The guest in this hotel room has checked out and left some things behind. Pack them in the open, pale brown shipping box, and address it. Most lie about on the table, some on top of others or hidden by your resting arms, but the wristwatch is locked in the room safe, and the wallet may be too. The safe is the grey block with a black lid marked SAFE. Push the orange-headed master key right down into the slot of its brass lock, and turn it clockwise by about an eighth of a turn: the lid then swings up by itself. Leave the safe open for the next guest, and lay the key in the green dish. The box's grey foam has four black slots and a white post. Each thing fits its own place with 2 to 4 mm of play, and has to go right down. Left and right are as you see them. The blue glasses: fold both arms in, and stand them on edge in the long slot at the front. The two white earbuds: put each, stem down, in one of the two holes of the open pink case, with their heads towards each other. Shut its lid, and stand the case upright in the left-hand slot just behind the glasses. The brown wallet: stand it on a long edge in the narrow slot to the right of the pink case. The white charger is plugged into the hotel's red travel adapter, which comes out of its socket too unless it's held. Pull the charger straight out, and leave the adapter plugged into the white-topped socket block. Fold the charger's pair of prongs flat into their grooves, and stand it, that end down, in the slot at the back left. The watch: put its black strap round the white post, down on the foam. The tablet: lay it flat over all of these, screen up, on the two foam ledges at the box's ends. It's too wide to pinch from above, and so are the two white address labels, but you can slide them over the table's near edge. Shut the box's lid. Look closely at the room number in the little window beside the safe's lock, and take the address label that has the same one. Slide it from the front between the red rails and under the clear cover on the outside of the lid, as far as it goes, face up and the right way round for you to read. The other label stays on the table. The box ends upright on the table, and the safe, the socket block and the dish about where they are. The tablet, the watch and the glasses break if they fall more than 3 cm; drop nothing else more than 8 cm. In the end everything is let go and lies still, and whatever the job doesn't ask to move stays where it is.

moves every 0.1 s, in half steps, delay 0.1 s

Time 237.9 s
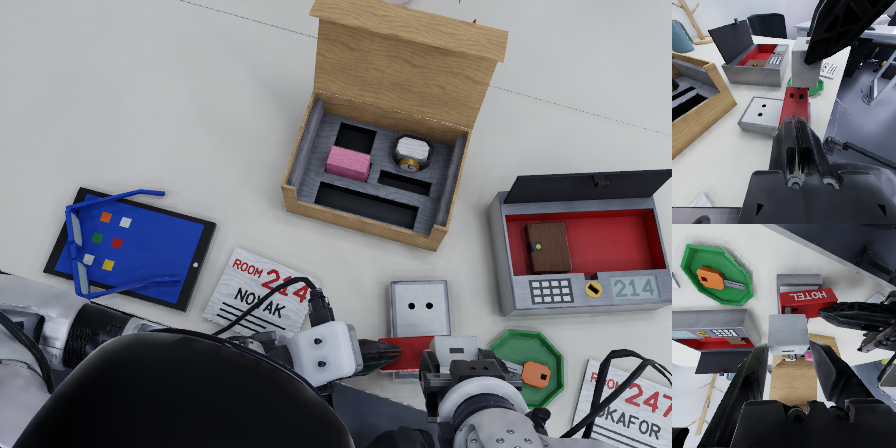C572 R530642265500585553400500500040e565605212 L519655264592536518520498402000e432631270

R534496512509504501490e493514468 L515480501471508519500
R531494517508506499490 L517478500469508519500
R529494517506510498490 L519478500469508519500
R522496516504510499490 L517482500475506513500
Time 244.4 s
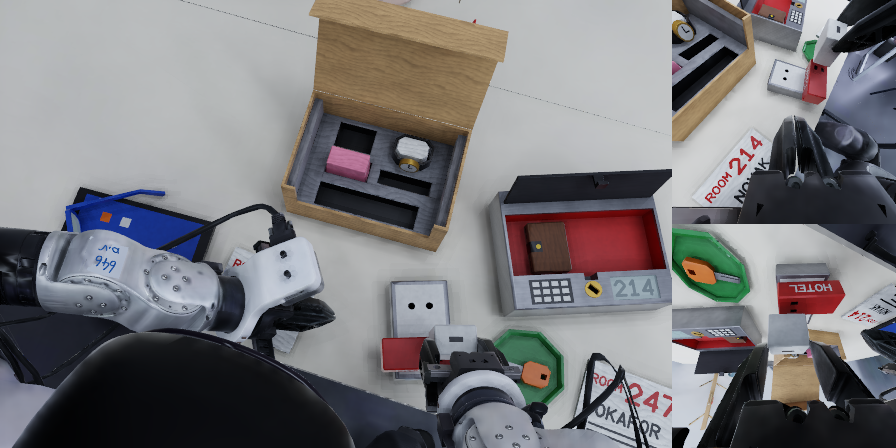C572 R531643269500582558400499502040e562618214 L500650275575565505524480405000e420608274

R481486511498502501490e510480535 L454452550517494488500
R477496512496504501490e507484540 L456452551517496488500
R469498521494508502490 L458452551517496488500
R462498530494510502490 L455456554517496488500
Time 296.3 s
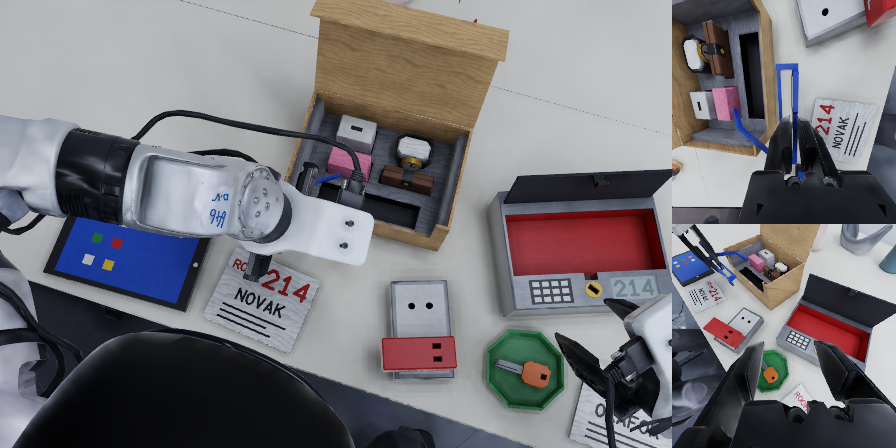C572 R558638270457561567584501554052e561586204 L497652293532594511473520406005e443594288

L494494536484498508496
L497496539487498506496
L498498526492498503496
L498500518
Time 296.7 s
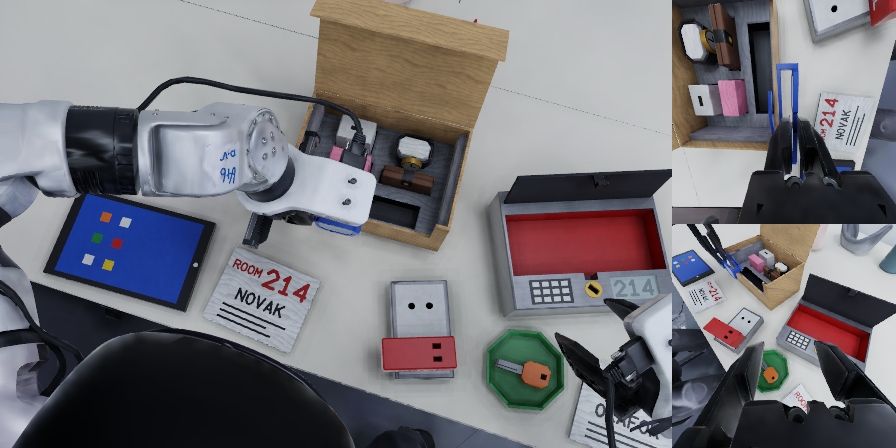C572 R558638270457561567584501554052e561586204 L496651298528596500473508404005e445592289

L514498497499498503496
L530496483499498503496
L550492478494496502496
L553490482490496501496
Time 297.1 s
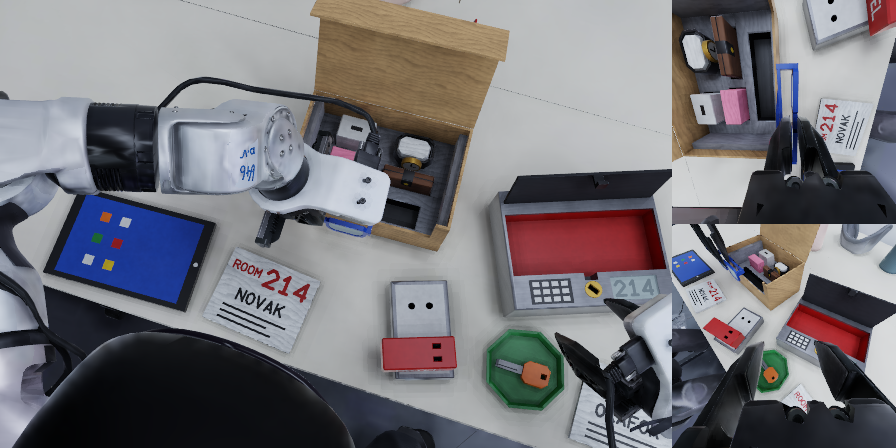C572 R558638270457561567584501554052e561586204 L500651296527596499472507404005e449592289

L545492491492496503496
L530494513494494502496
L523496524
L518498532
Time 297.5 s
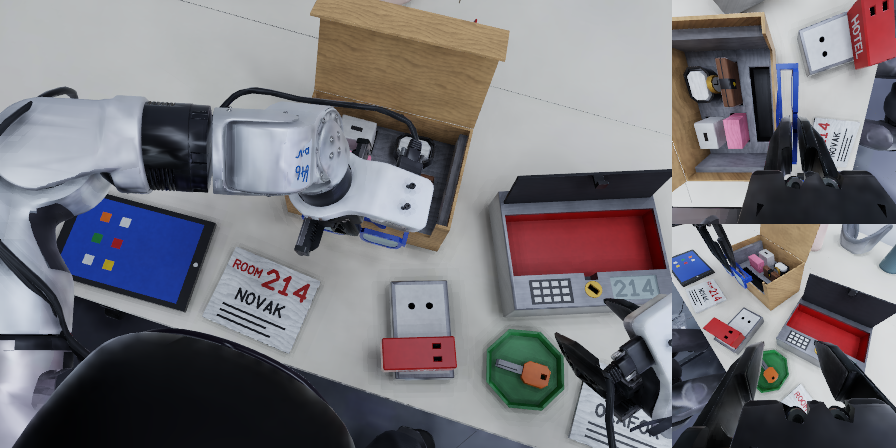C572 R558638270457561567584501554052e561586204 L508649294526596494473502404005e457592290

L512500530
L507502527
L504504524
L502506523
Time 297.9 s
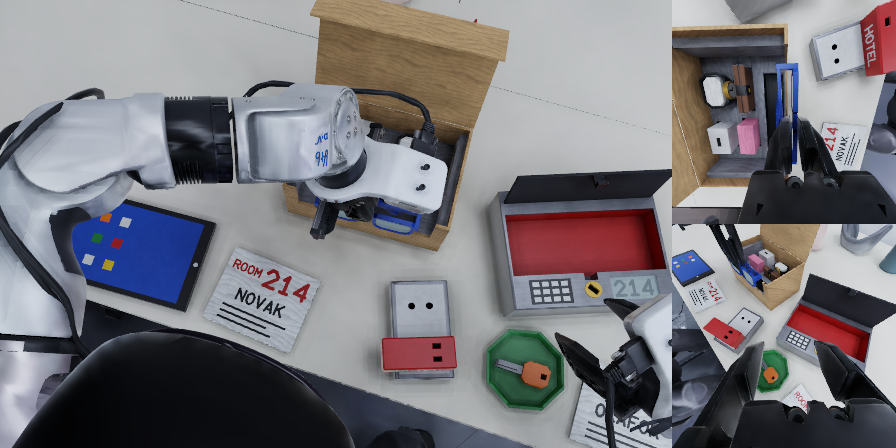C572 R558638270457561567584501554052e561586204 L511650298526596494474501404005e460593289

L501506521
L501508521
L499508515
L497506510
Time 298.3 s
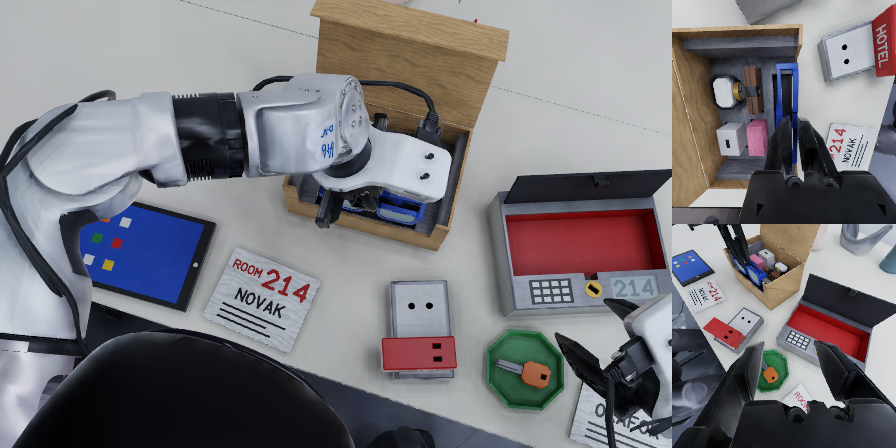C572 R558638270457561567584501554052e561586204 L512650301527596495474502404005e462593289

L494504506
L493504505
L495504504
L495504504
L495504504
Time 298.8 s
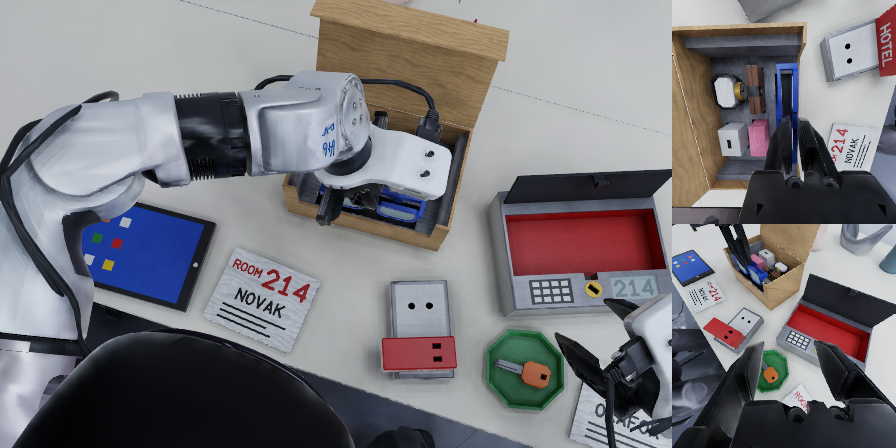C572 R558638270457561567584501554052e561586204 L512651302527596495474502404005e462593289

L497502503
hold
hold
hold
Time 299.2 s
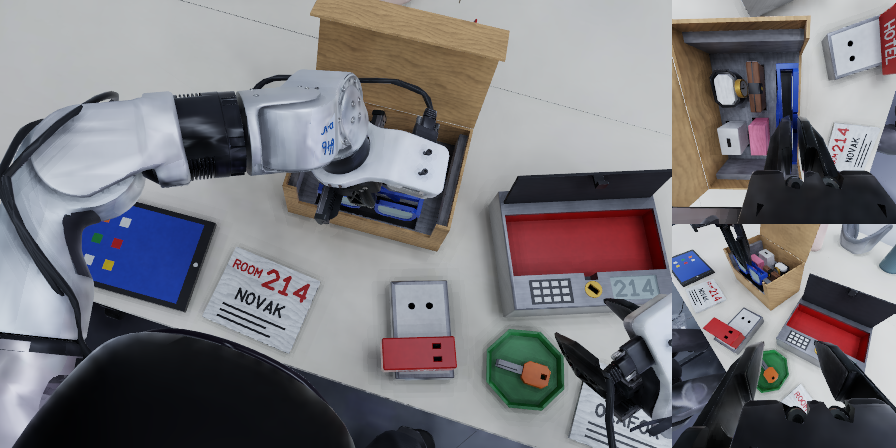C572 R558638270457561567584501554052e561586204 L512651302526596495474502403005e462594289

hold
L500504500
L498508501501502502496
L498512501
L498512501501502504496
L501510497
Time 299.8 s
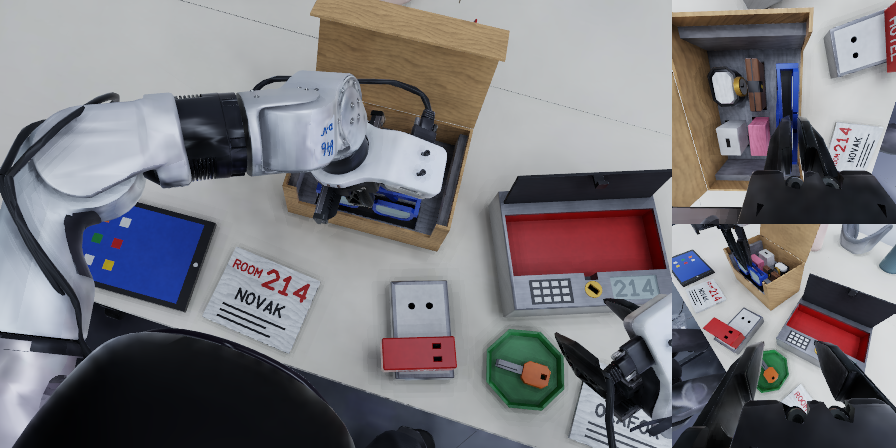C572 R558638270457561567584501554052e561586204 L511652302525597495474502403005e462594289

L502508499
L500510500
L502512499
L501514497
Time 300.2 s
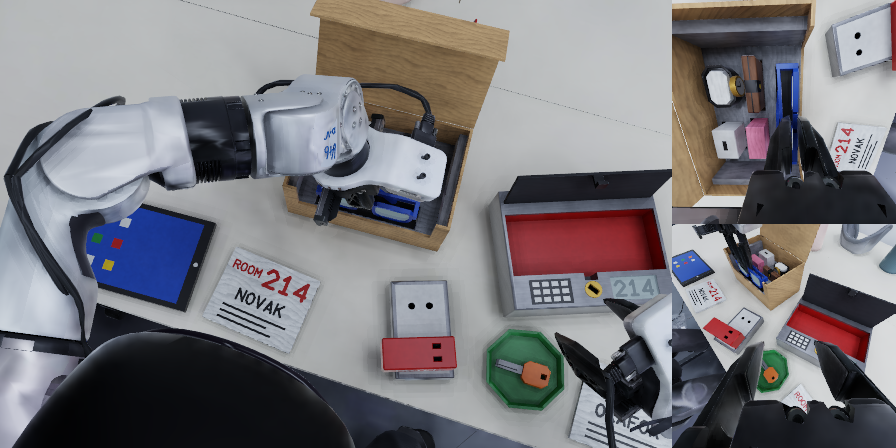C572 R558638270457561567584501554052e561586204 L511654302524597495474502404005e463595289

L502516499
L502512499
L502514499
L502514499
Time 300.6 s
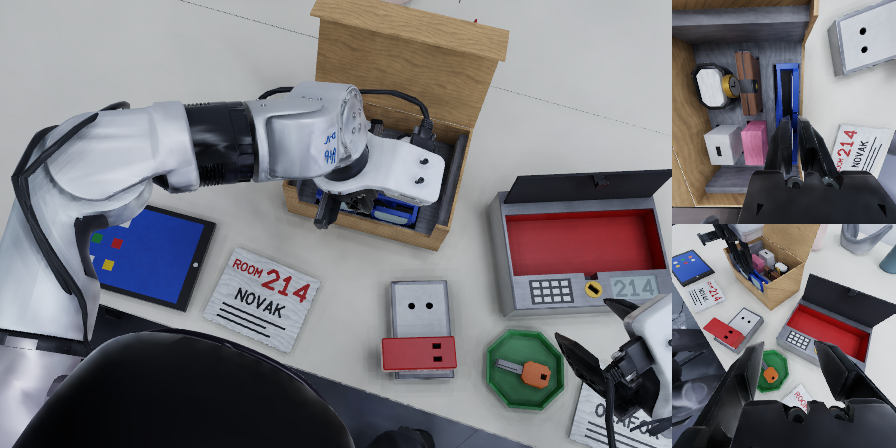C572 R558638270457561567584501554052e561586204 L511656302524597495474501404005e463596289

L502514499
L502508499
L502504499
L501504497
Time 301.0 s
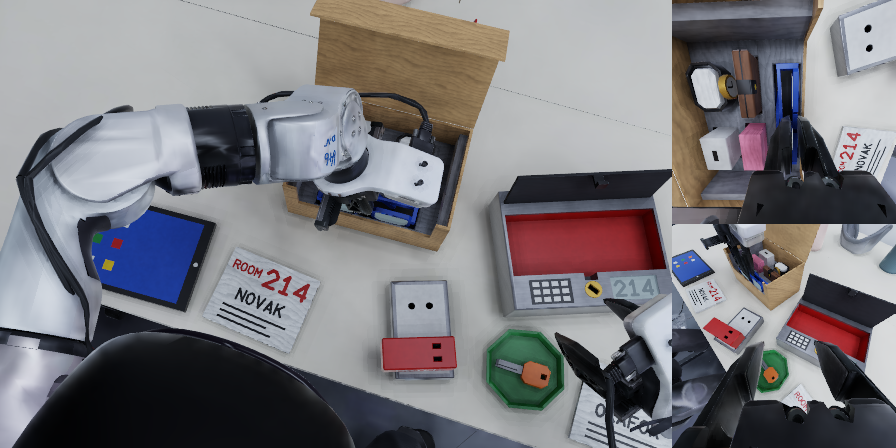C572 R558638270457561567584501554052e561586204 L511657302525597495473502404005e463597289

L501504497
L501504497
L501504497
L501504497
L499504498
L499504498
L501504497
L499504498
L499504498
L499504498
L499502498
L500500500
L500500500500502500514
L500500500500502500505
hold
L501498496
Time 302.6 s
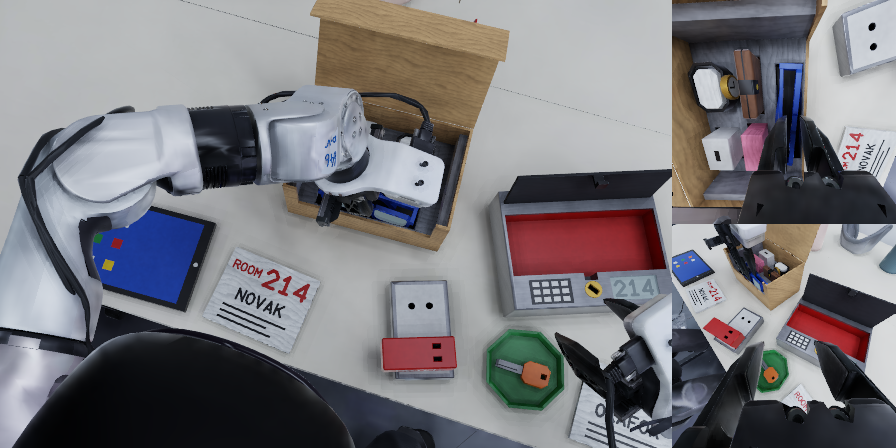C572 R558638270457561567584501554052e561586204 L512658303524597496473502404011e463597289

hold
hold
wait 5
L501494502
L501488502
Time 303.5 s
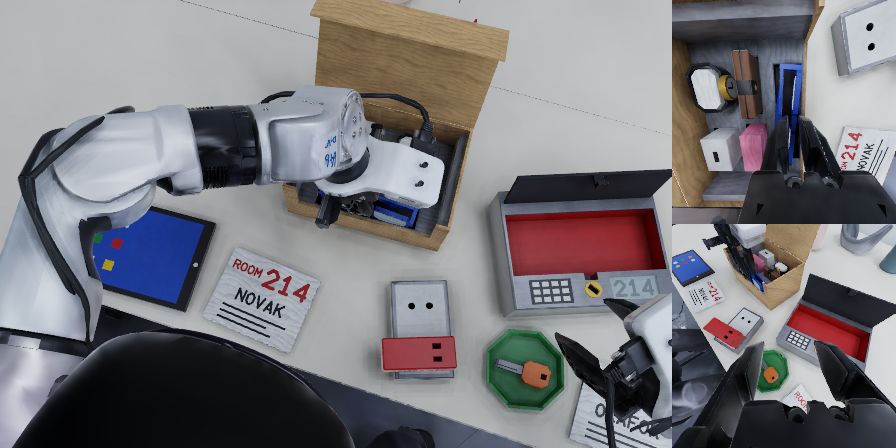C572 R558638270457561567584501554052e561586204 L511658302524597495473502404009e463597289

L501484502
L499480504
L500480506
L500480506
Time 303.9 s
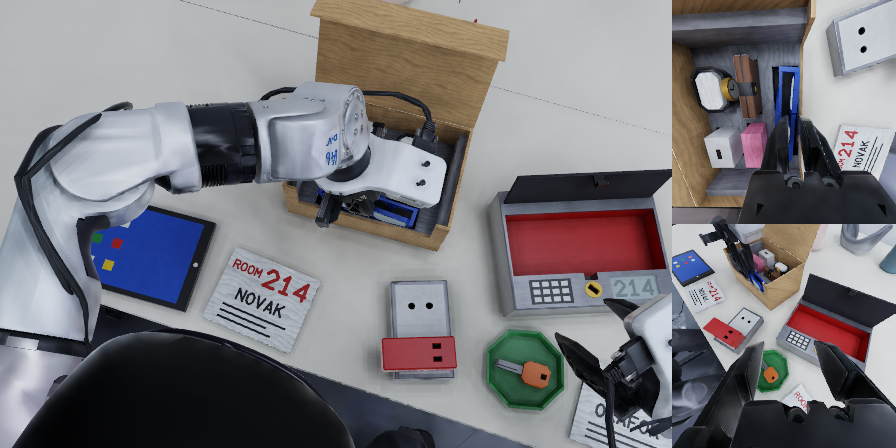C572 R558638270457561567584501554052e561586204 L512655302524597494472501404009e463596289

L499470504
L499460504
L484462503503496503500
L469472502504494505500
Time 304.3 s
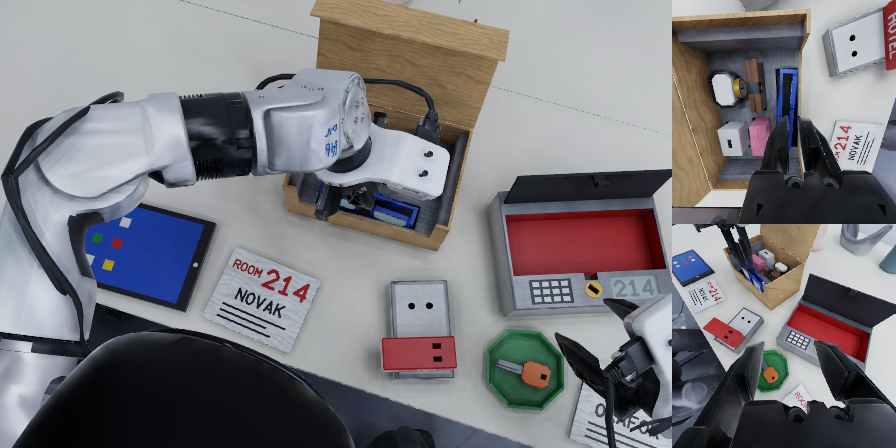C572 R558638270457561567584501554052e561586204 L511651302524597495472502404009e462593289

L447474499506494511500
L434470498509494514500
L448478497506496511500
L444486496506496513500
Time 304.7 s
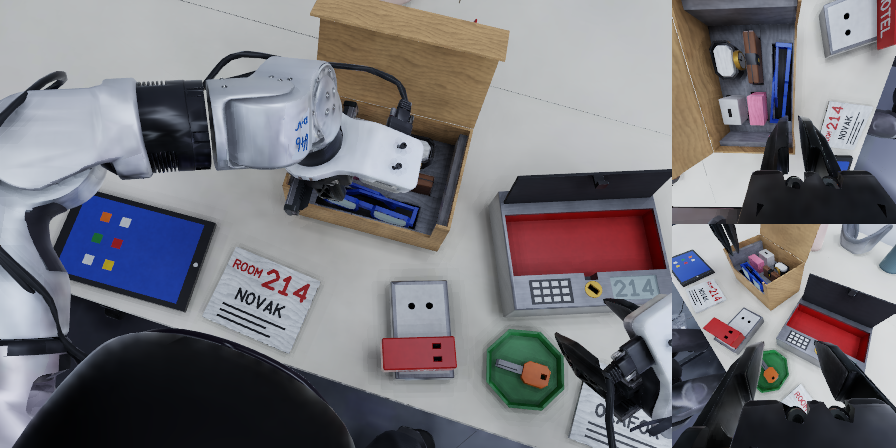C572 R558638270457561567584501554052e561586204 L502646302518598499475504403009e456588289

L434486500507494514500
L437484503509494514500
L433496502507496514500
L425502505506494517500
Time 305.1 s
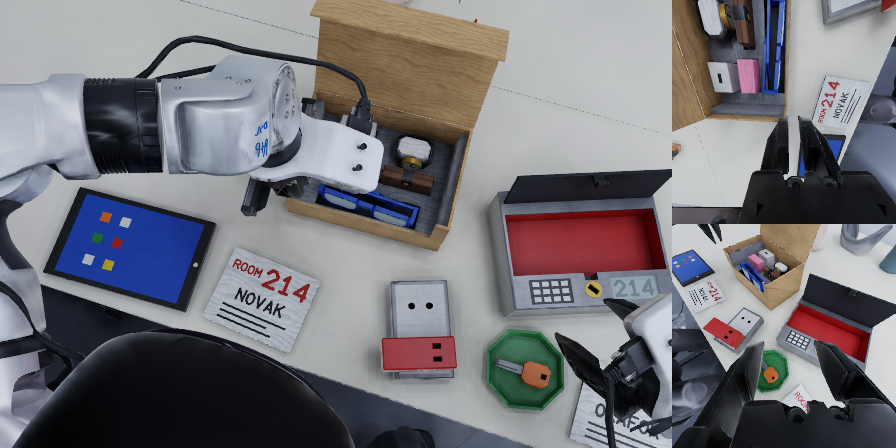C572 R558638270457561567584501554052e561586204 L492643302511599503477505403009e450584288

L426504507508494516500
L427512510508496518500e464506494
L424522514508496518500e464514494
L424526518508496518500
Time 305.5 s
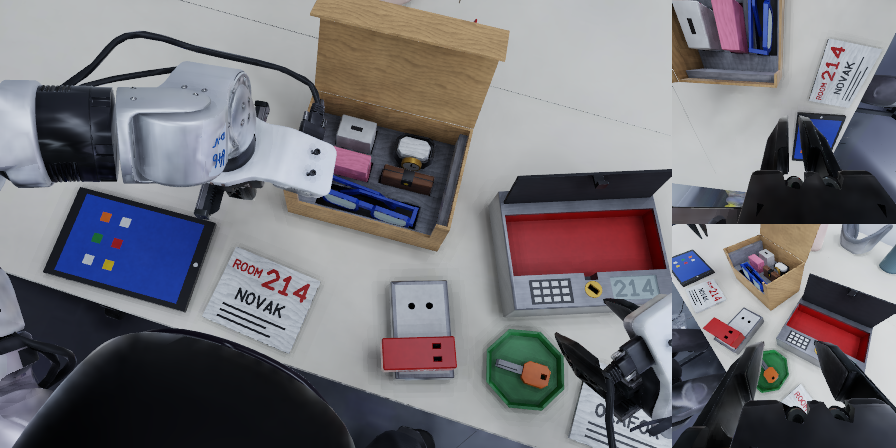C572 R558638270457561567584501554052e561586204 L479644303501600506480506402009e443583286

L428530519507496519500
L426540517505496520500
L427544517504496518500
L428544519504498518500
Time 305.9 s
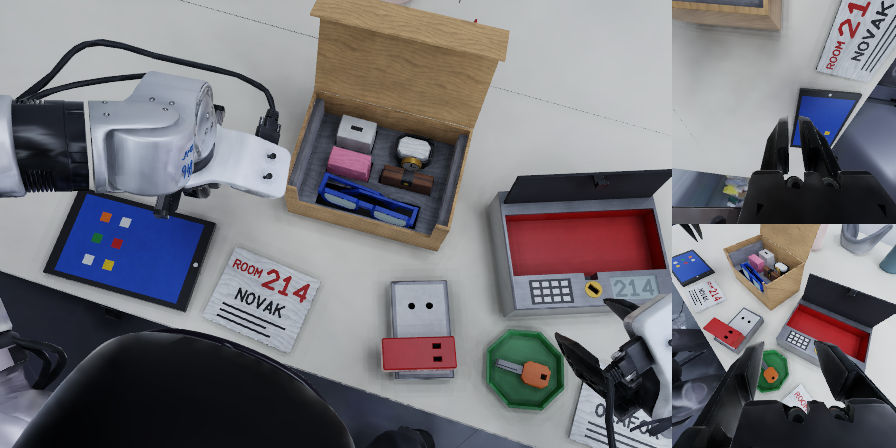C572 R558638270457561567584501554052e561586204 L467650305490599509482507402009e438586285

L437542520503498516500
L443538520503498516500
L452530519502498512500
L469518513503498508500
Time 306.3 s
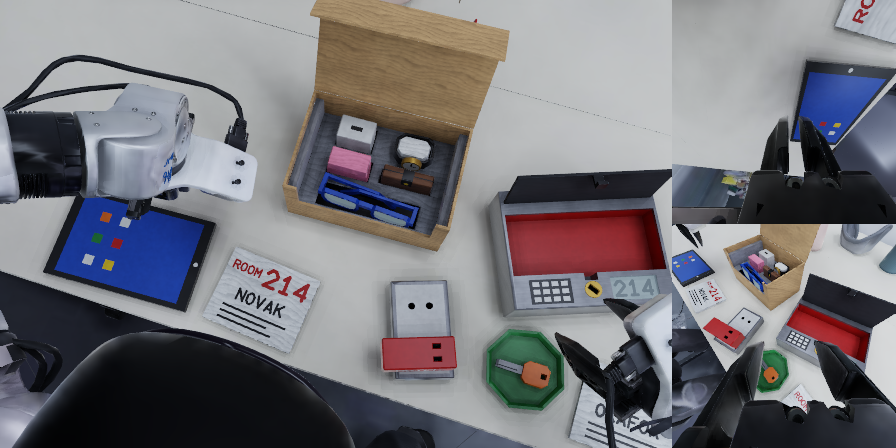C572 R558638270457561567584501554052e561586204 L457657307482598509483506402009e436588285

L476520510502498506491
L479522507502498506491
L479524507502498506500
L486520507
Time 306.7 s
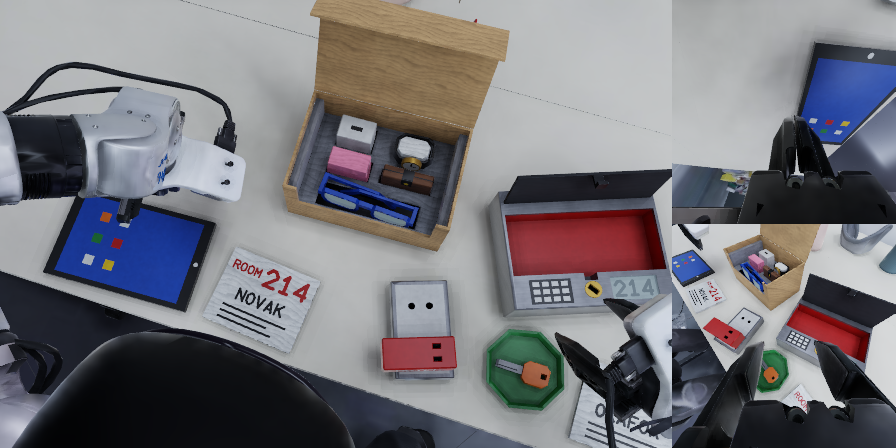C572 R558638270457561567584501554052e561586204 L453661309479597509484506402000e435590285

L486518507
L486516507502500506500
L485516505
L485516505
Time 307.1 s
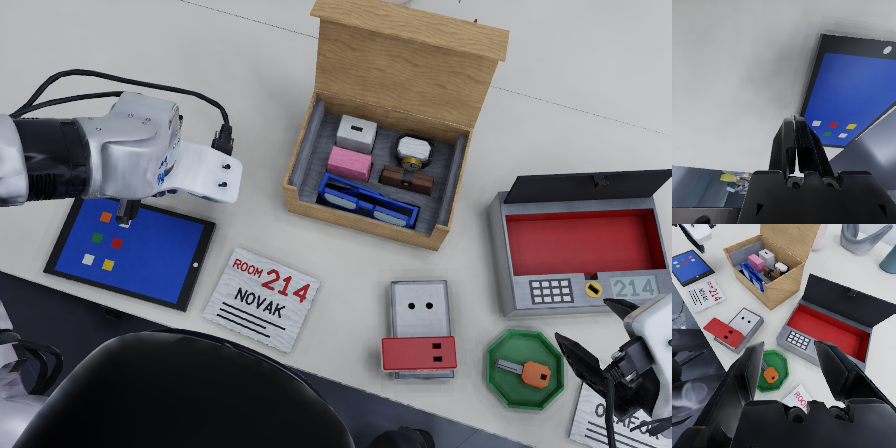C572 R558638270457561567584501554052e561586204 L452663309477597509483506402000e435592285

L487512505
L491508503
L492504503
L494504502
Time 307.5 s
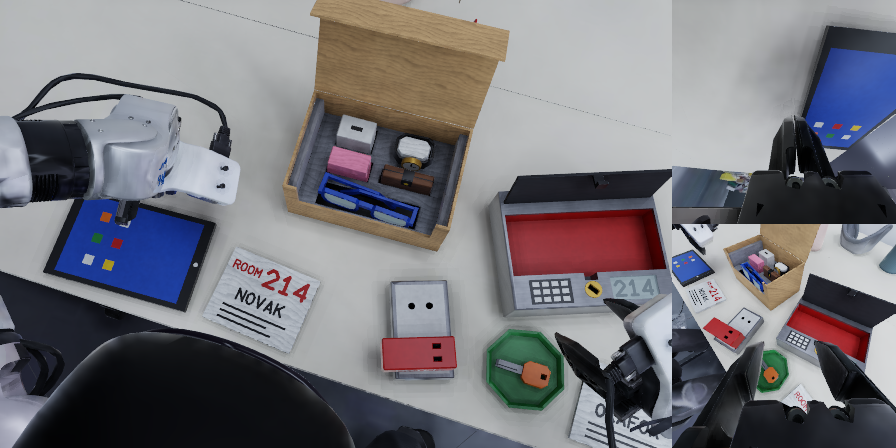C572 R558638270457561567584501554052e561586204 L451664309477597510484506402000e435593286

L494504502
L494504502
L494502502
hold
hold
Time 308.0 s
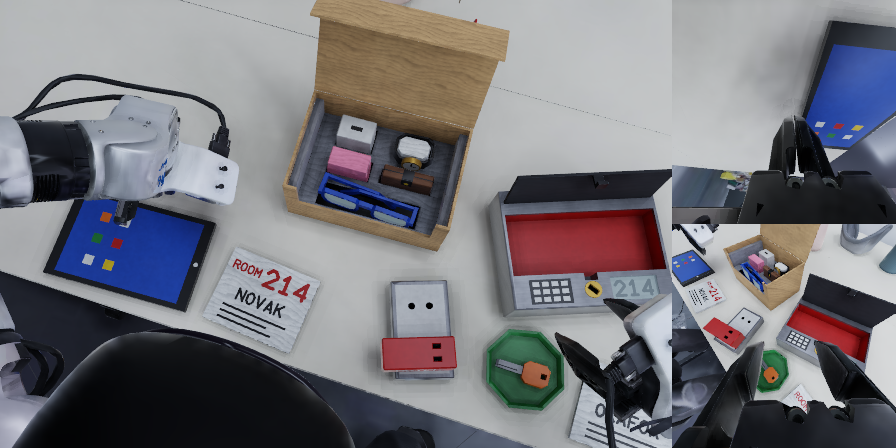C572 R558638270457561567584501554052e561586204 L451665310476597510484506402000e436593286

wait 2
L499512498
L501524497503498501500
L502528499
L504522501
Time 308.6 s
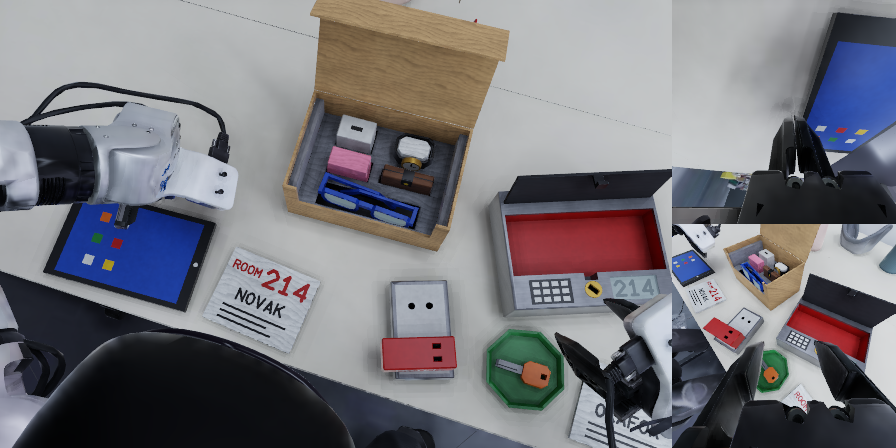C572 R558638270457561567584501554052e561586204 L450668309475596510483506402000e436594286

L498510488
L493508473
L488510460
L486510448494500500500
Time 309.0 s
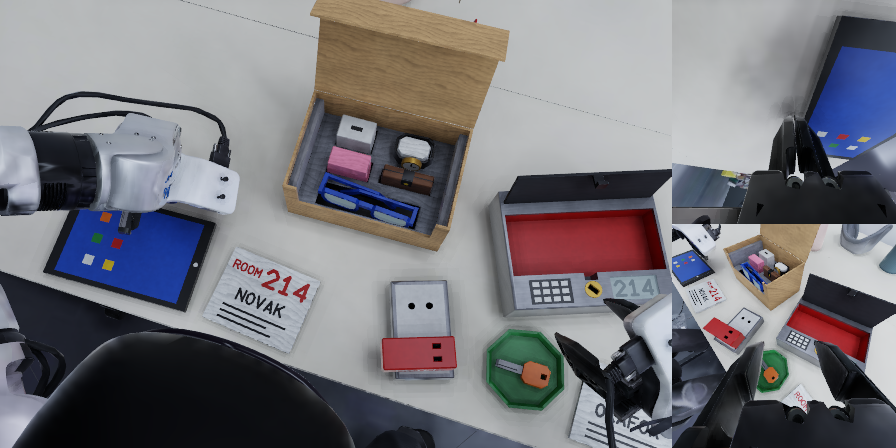C572 R558638270457561567584501554052e561586204 L450669309476596516483512402000e435595285

L483510445490498501500
L485510446490498501500
L485510450490496501500
L488510460488496502500
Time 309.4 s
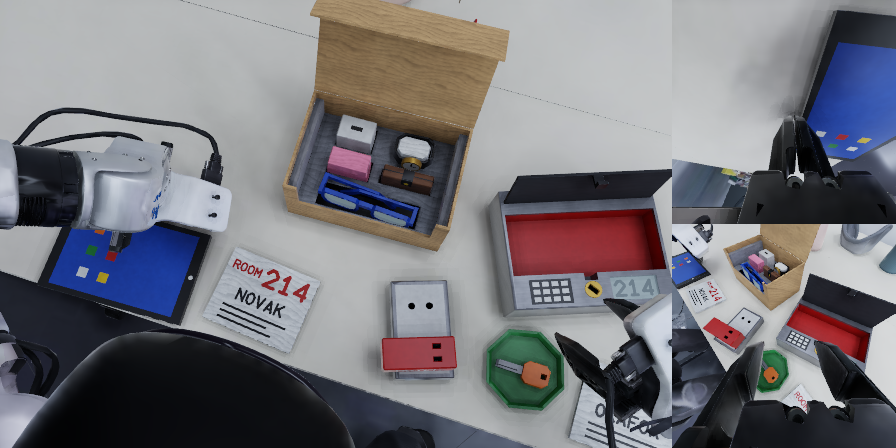C572 R558638270457561567584501554052e561586204 L448669305476596517483513402000e432595284

L489510462488498502500
L489510462488498502500
L487510458488498502500
L487510456488496502500
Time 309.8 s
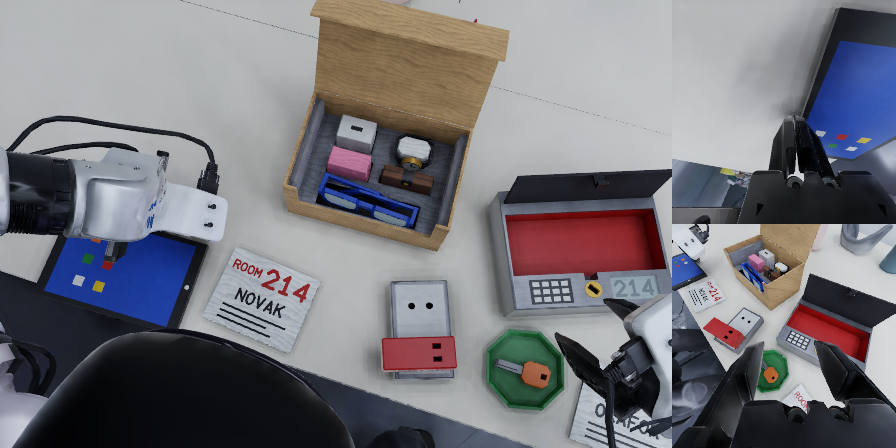C572 R558638270457561567584501554052e561586204 L447669302476596517483513402000e431595283

L487510458488496502500
L489510462488498502500
L491510467488498502500
L492510471488498502500
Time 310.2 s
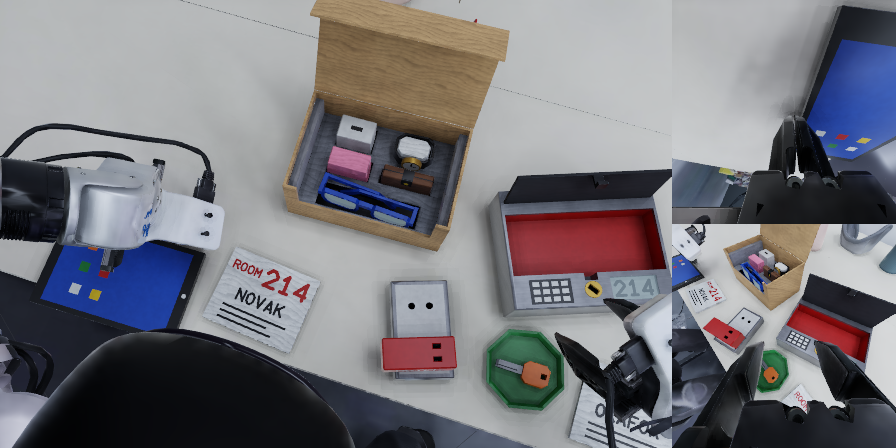C572 R558638270457561567584501554052e561586204 L447669300476596517483513402000e430595283

L493510473488496502500
L493510473488496502500
L493510473488498502500
L493510473488498502500
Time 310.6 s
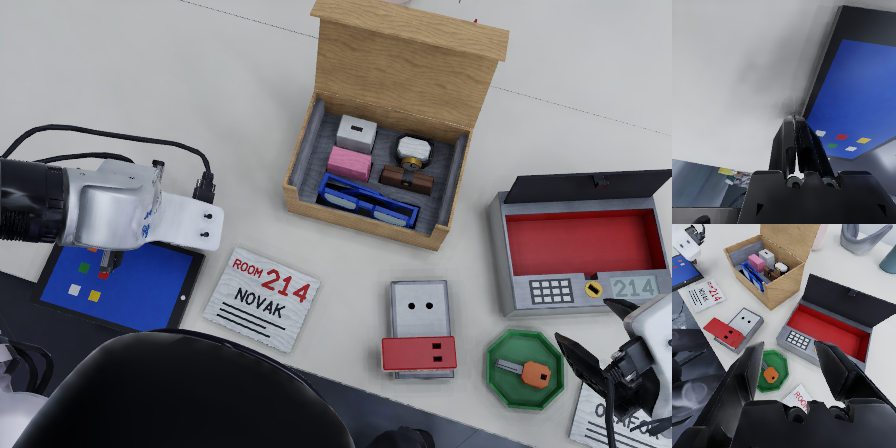C572 R558638270457561567584501554052e561586204 L447669300476596517484513402000e430595283

L493510475488498502500
L491510475488498502500
L491510475488498502500
L491508475490498501500
L491508475490498501500
L494508477490498501500
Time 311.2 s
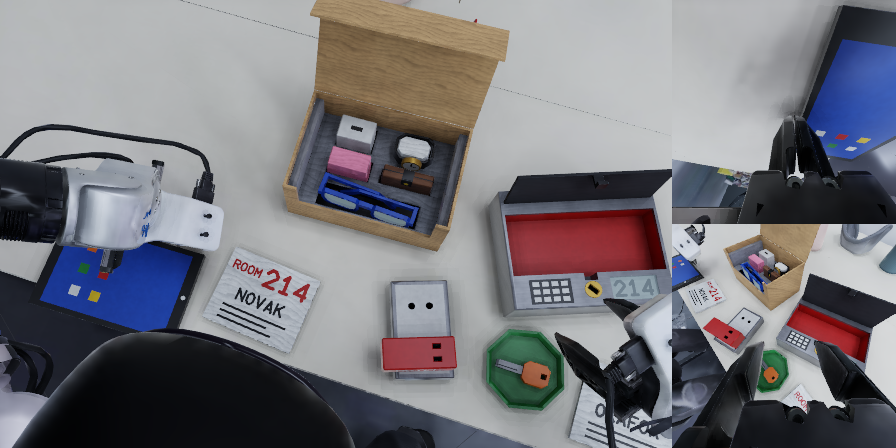C572 R558638270457561567584501554052e561586204 L447669300476596516484513402000e430595283

L492510477491498503500
L492510477491498503500
L492510477491498503500
L494510477490498501500
L494510477490498501500
